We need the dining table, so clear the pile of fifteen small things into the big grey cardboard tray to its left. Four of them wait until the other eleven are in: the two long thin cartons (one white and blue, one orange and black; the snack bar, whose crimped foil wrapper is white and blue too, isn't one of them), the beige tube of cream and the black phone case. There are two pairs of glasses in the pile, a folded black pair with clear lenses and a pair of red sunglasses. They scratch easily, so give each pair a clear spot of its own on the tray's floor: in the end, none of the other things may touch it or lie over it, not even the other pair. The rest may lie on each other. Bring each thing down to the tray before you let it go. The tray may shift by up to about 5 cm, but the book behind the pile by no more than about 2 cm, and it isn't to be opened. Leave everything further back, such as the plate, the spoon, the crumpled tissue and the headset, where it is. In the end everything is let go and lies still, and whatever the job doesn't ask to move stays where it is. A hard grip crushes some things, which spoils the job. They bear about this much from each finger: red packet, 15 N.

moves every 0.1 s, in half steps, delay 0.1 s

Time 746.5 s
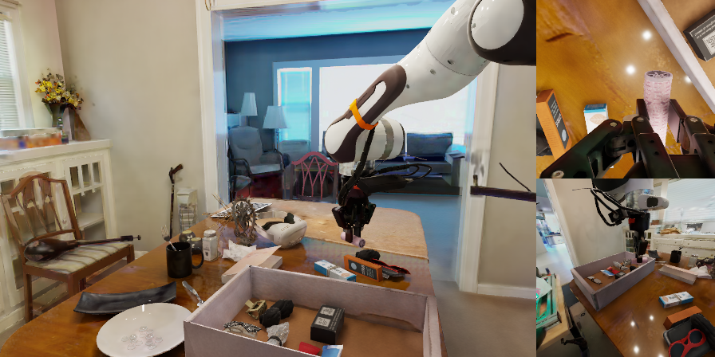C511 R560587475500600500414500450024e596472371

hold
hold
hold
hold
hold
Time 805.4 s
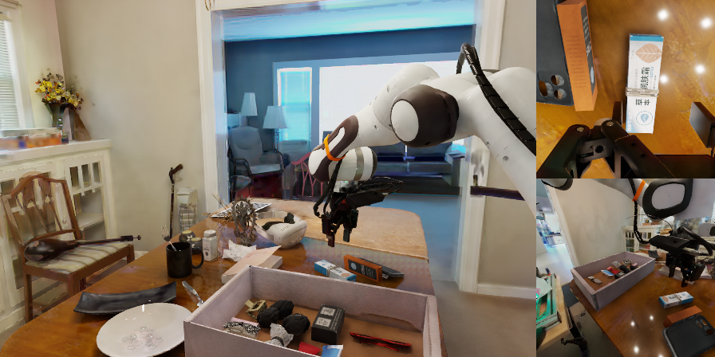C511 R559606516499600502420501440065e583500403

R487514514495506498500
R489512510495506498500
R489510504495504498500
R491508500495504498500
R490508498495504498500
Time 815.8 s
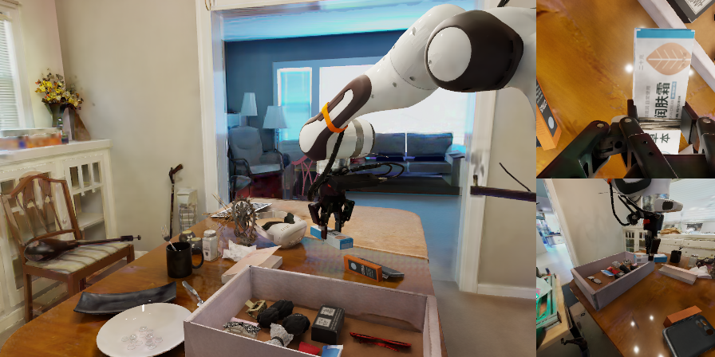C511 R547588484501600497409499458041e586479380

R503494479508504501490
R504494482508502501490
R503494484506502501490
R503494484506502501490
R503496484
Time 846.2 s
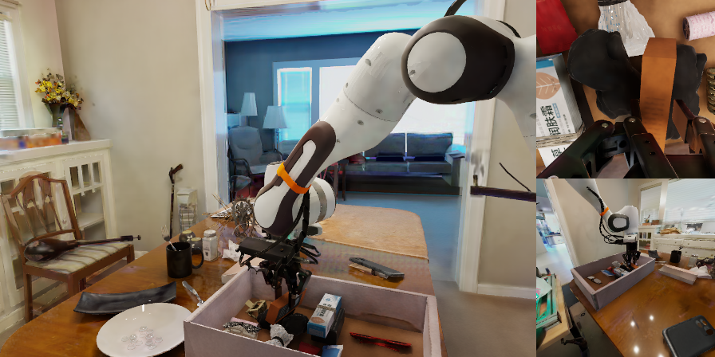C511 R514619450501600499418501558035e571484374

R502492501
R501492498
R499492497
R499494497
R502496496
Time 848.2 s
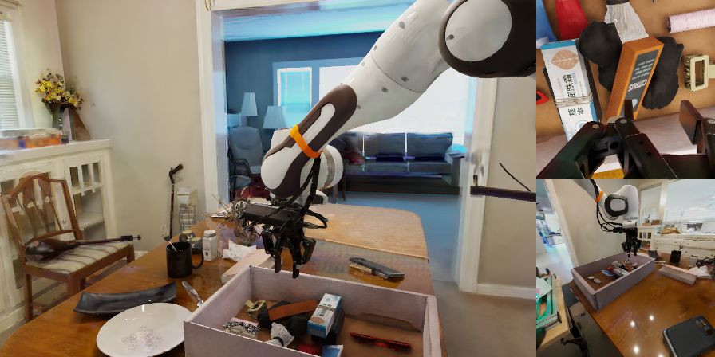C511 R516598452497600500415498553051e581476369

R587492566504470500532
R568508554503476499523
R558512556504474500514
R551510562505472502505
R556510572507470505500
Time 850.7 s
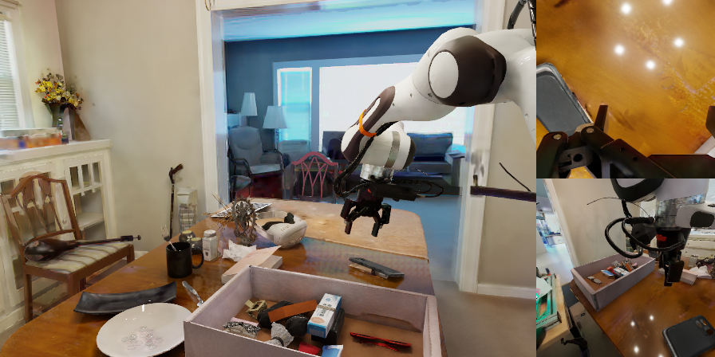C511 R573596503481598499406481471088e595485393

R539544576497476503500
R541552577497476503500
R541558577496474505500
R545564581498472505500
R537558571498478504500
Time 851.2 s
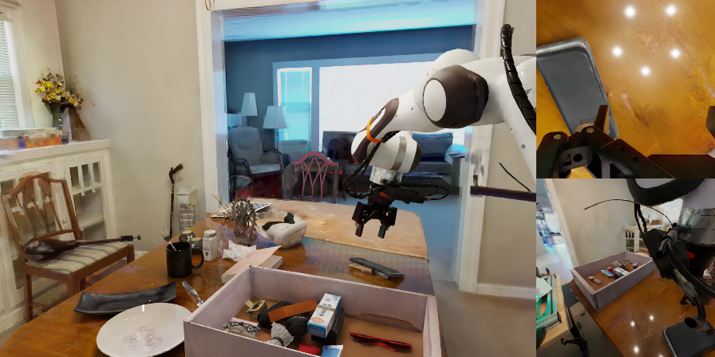C511 R582602513479598494413478457088e598494403

R537558569497478503500
R533556565497478503500
R529552563497480503500
R528550560497482501500
R525546552497484501500
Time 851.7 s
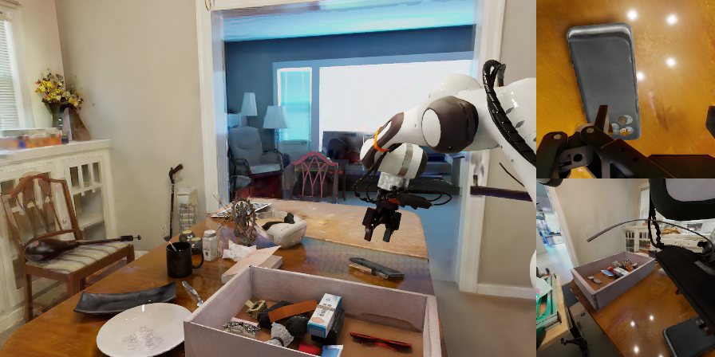C511 R590608521477597490420475446088e602506412

R515538541498488499500
R511536535498490499500
R508532532498492499500
R509530528498492499500
R512532527498492499500
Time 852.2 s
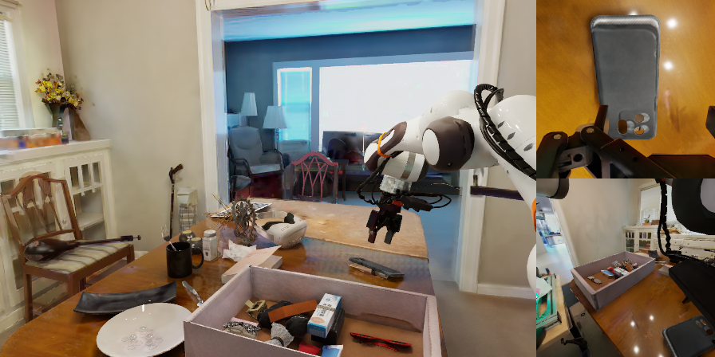C511 R594612526475596489424474441088e605515417

R513532525497492497500
R514534523497492497500
R510532522497494497500
R505530518497496497500
R503526512
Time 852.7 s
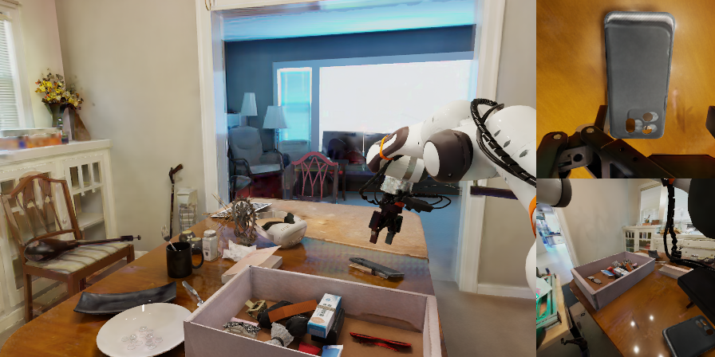C511 R596613529475596487426472439088e607520420

R502524510
R501522507
R502522505
R503520508
R502510510
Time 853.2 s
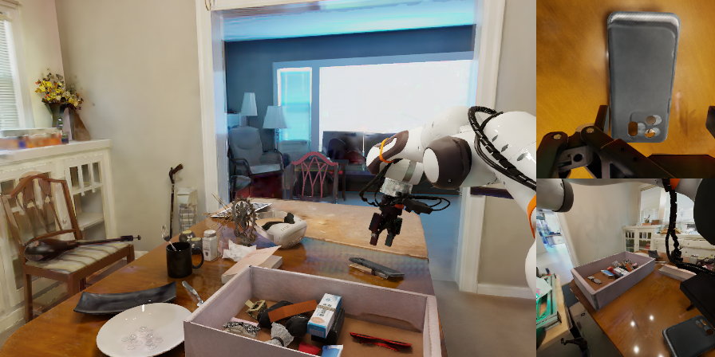C511 R596616529475596486427472438088e608524421

R500500509
R499492506
R498490504
R498492499
hold
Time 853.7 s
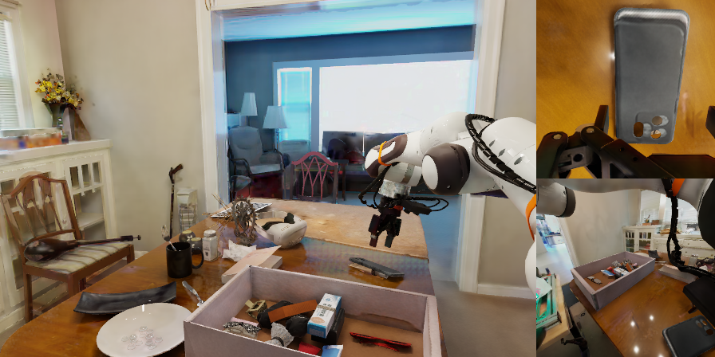C511 R596616531477596486426473438088e608527421

R500500496
R500502496
R500502496
R500502496
R500502496
R500502496
R500502496
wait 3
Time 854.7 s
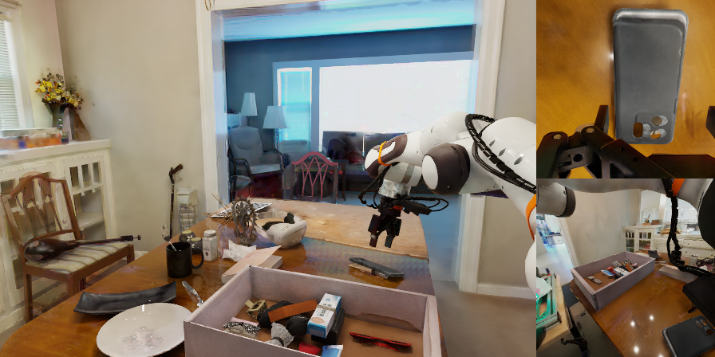C511 R596617530477596486426473438088e608527421

R500496500
R500496500
R500496500
R493512501
R488530503
R481552498
R479566497504500500500
R484560502
R486558503
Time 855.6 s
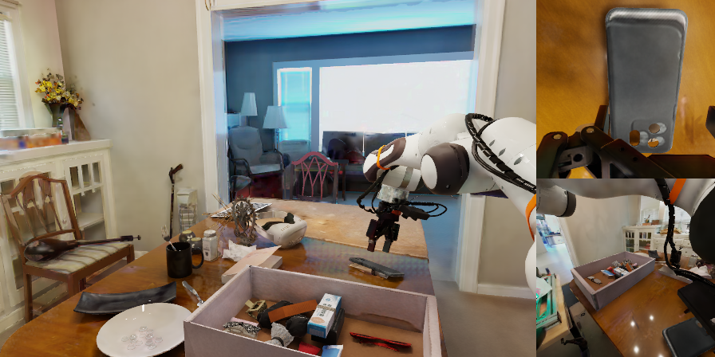C511 R594622529476596485426472439088e607527421

R489548504
R492544508
R496534509
R495532511
R495532511
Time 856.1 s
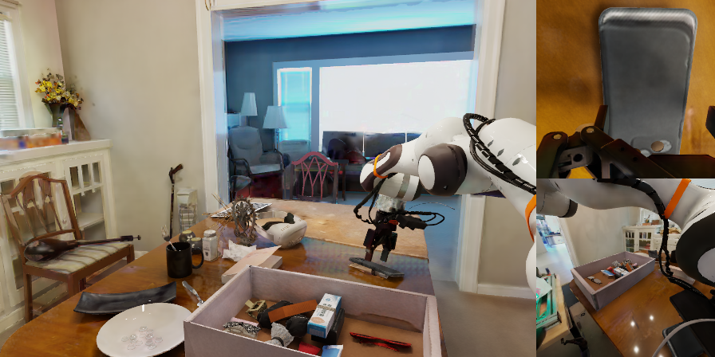C511 R592628527476596485426472439088e606528422

R494532513504496500500
R494528513504496500500
R496526509504496500500
R498524505507498499500
R498524504507498499500
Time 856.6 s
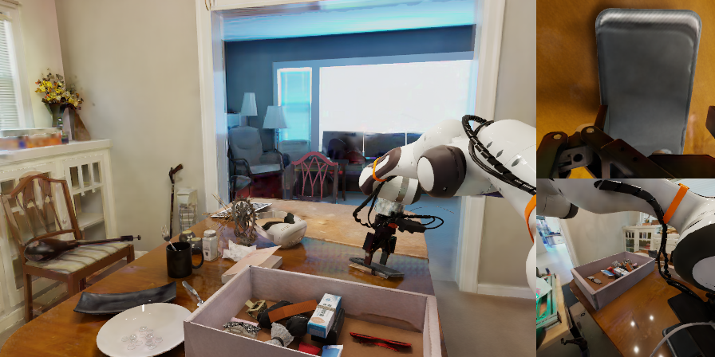C511 R591631526476596485426472439088e606528422

R498520504
R499516502
R499516502
R499516502
R499516502
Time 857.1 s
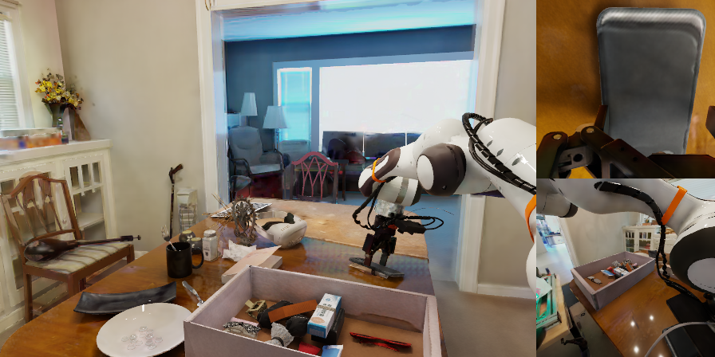C511 R591631526477596486426473439088e605527421

R499516502
R499516502
R499516502
R499504502
R502492501
R508492508
R513492515
R517494516
R515498515
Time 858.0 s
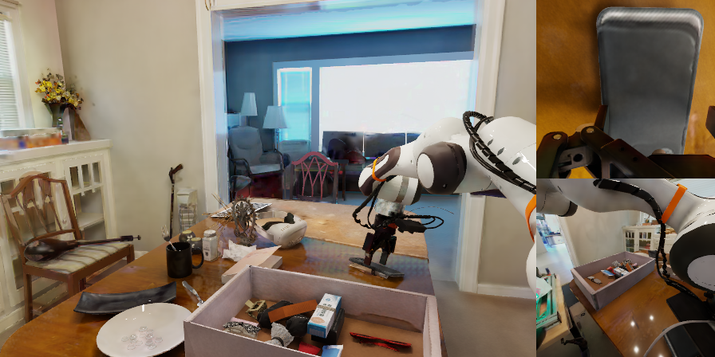C511 R591630527477596486426473439088e605527421

R513500515
R510508513
R506514511
R505516513
R502520510
R500524509
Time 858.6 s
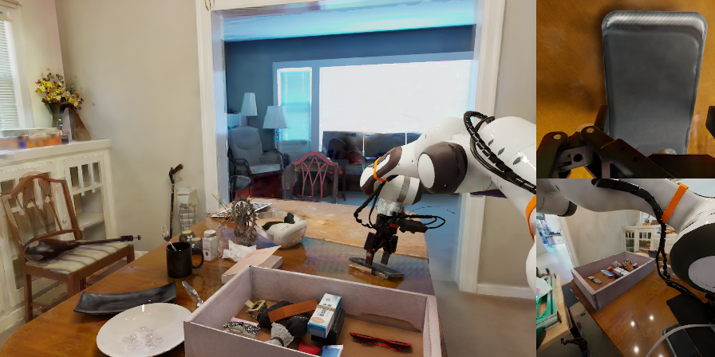C511 R592630527477596486425473439088e606527421

R500522511
R500520511
R501516513
R501514513
R501514513
R501514513
R501514513
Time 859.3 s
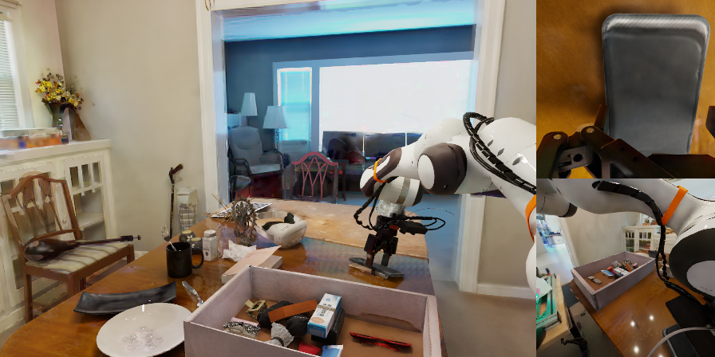C511 R592632526477596486426473439088e606527421

R501514513
R499514513
R499508513
R499500513
R499498508
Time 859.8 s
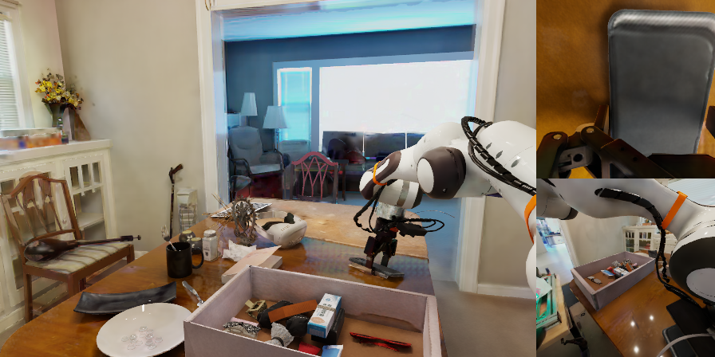C511 R592634527477596487426474438088e606529422

R500498504
hold
hold
R502498496
R502498496
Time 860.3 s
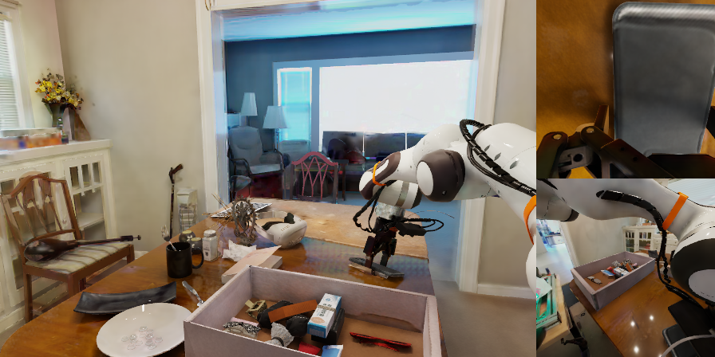C511 R592634528477596488426474438088e606530422

R502498496497500501460
R500498496497500501460
R500498496497500501460
R497502492497500501460
R497500492497500501460
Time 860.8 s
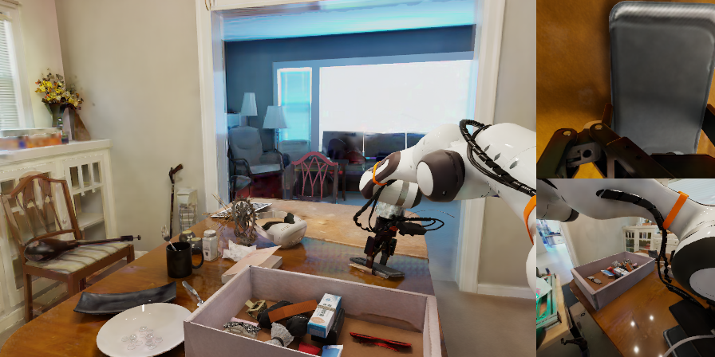C511 R593633529477597488426475438079e606530422

R497500492497500501460
R497500492
R499502493
R499502493
R498502495
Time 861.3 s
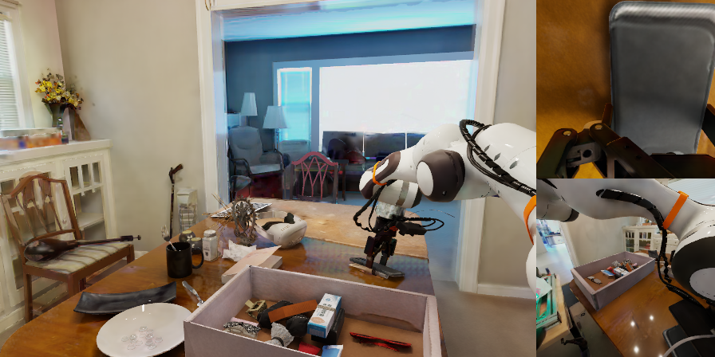C511 R593633529477596487426474438078e606530422

R498502495
R498502495
R500502496
R500502496
R500502496
R500502496
R500502496
R500502496
R502486496
R503470499
R504448500
R507426503
R508388506
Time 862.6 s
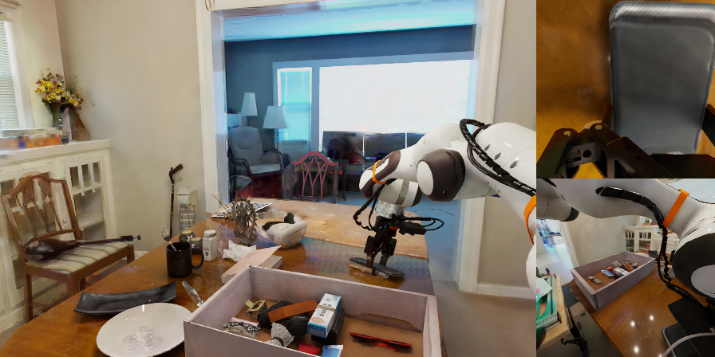C511 R592632527476596486427473438078e606529422

R509360504
R506340496
R502330486
R485346454504498491490
R469366425507492488490
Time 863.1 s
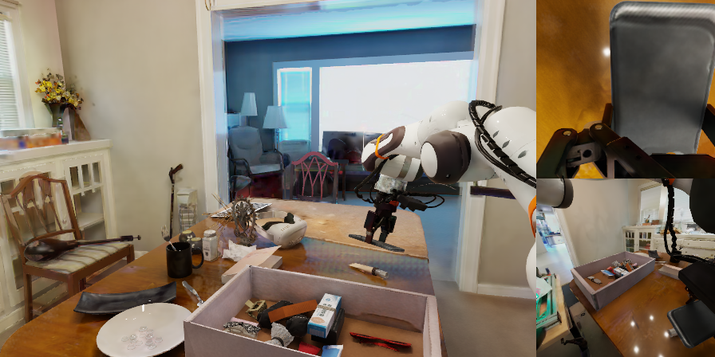C511 R590609528474596486428472437078e605519418

R457406405507490484490
R450438395510488482490
R454462395514490482490
R477478418513494486490
R482482418512494488490
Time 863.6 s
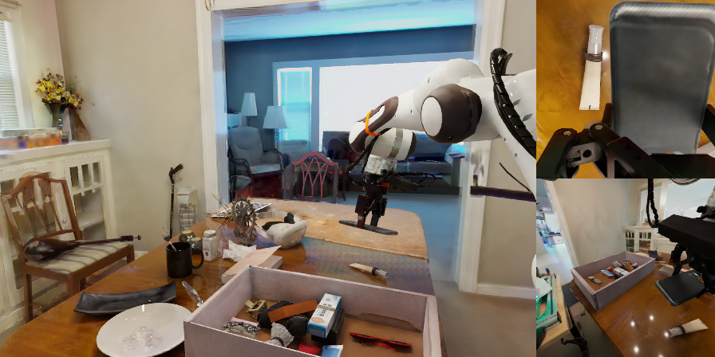C511 R579595515481597487432477430078e600499407

R483478420514492489490
R475476417516492488490
R481476435516492488490
R473472431518492488490
R470470428518492488490
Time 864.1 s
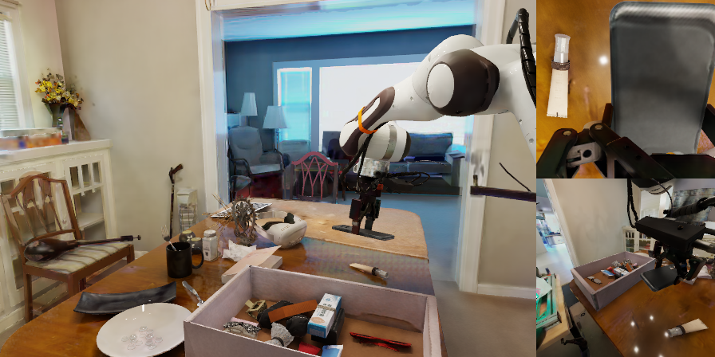C511 R572594502486598489436482425078e596488397

R466470424518492488490
R475472439517494490490
R473472438518494493490
R474472440518492493490
R475474443518492493490
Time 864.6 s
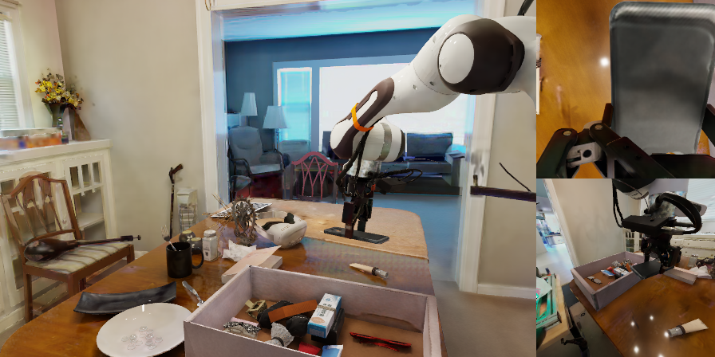C511 R565592491491599493440489421078e595480387

R473474447518494493490
R480476461516496494490
R483476469515496496490
R488478477515498496490
R490478483515498496490
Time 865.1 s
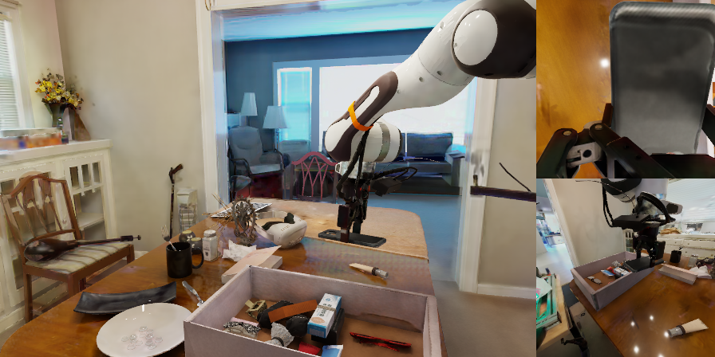C511 R560590482494600495443493418078e595476379

R489480486514498497490
R488480488514498497490
R490480489516498498490
R490480489516498498490
R491480492514498497490
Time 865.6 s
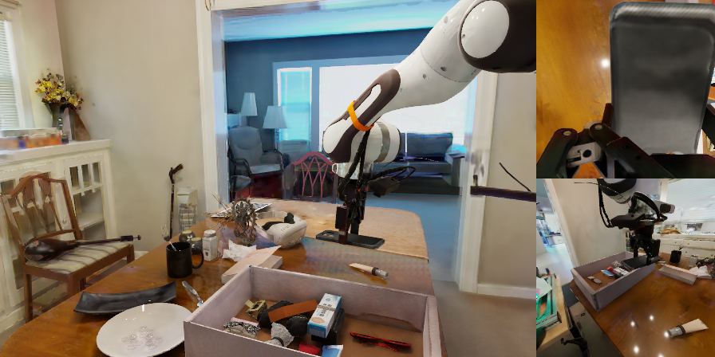C511 R558590478495600497445495417078e596474376

R493480497513500499490
R497480503513500499490
R499480506513502499490
R499482506512502499490
R499482508512502499490
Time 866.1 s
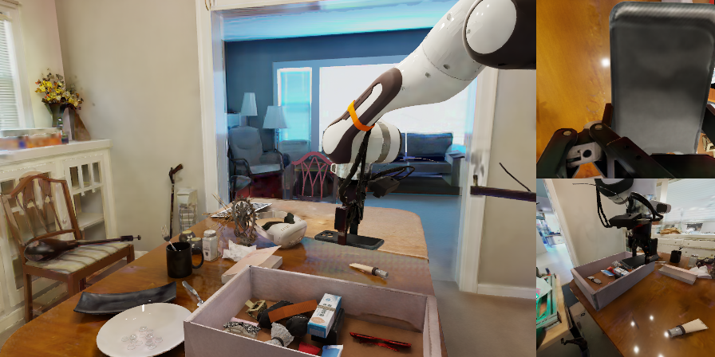C511 R557589477496600498445496416078e596473374

R498484504509500500490
R497488501506500501490
R500494500
hold
hold
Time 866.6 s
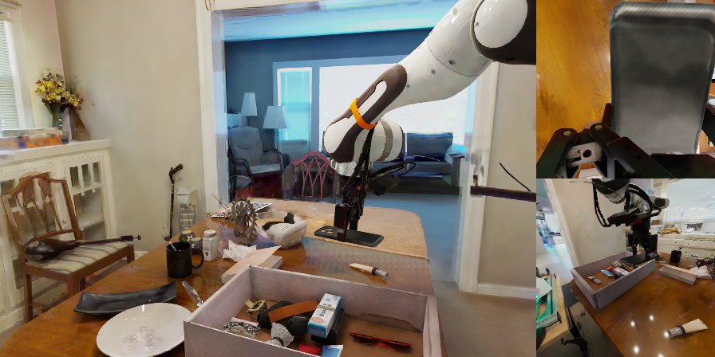C511 R556587477496600503445500416078e597472372

R501504503
R501502503
R500502504
R500502504
R500502504
R500502504
R500502504
R500502504
R500502504
R500502504
R500502504
R500502504
R500500504
R500500504
R498498504
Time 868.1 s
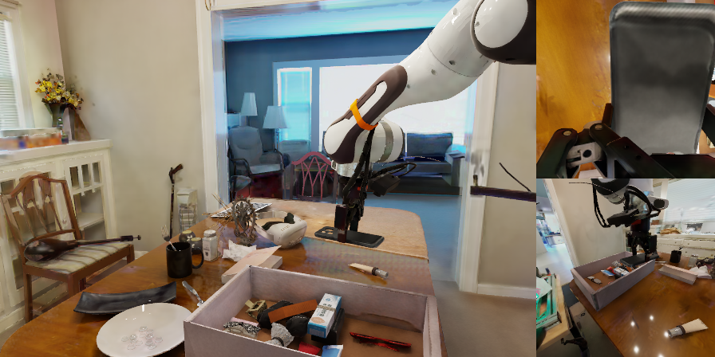C511 R557587477496600503445500416078e597472372

hold
hold
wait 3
R490502483
R480502467499496502490
R463504440498494504490
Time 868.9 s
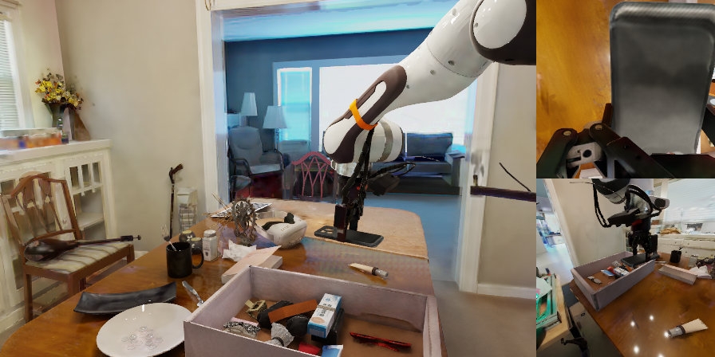C511 R556587477496600503445501416078e597472372

R449504417498492504490
R449502408498494505490
R448498401499494506490
R449496397499494508490
R449496392500494509490
